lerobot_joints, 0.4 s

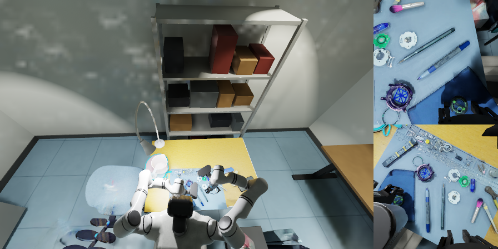R joints 59 66 -112 -118 -85 -104 224, 237 -189 132, 1 0 -100, 57 -82 0, 24. L joints -69 -111 129 104 119 97 -188, 196 -22 23, 1 -15 -99, -100 1 -1, 47. Camera -66 -17 1199, 64 2 -77, 6 -100 3
{"right_j1.pos": 58.6, "right_j2.pos": 65.7, "right_j3.pos": -111.8, "right_j4.pos": -118.1, "right_j5.pos": -84.9, "right_j6.pos": -104.3, "right_j7.pos": 223.9, "right_grip.pos": 38, "left_j1.pos": -68.9, "left_j2.pos": -110.9, "left_j3.pos": 129.5, "left_j4.pos": 104.5, "left_j5.pos": 118.8, "left_j6.pos": 97.5, "left_j7.pos": -187.9, "left_grip.pos": 76}

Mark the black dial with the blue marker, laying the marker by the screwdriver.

{"right_j1.pos": 58.6, "right_j2.pos": 65.7, "right_j3.pos": -111.8, "right_j4.pos": -118.1, "right_j5.pos": -84.9, "right_j6.pos": -104.3, "right_j7.pos": 223.9, "right_grip.pos": 38, "left_j1.pos": -66.3, "left_j2.pos": -107.6, "left_j3.pos": 126.6, "left_j4.pos": 110.1, "left_j5.pos": 117.0, "left_j6.pos": 97.8, "left_j7.pos": -187.8, "left_grip.pos": 79}
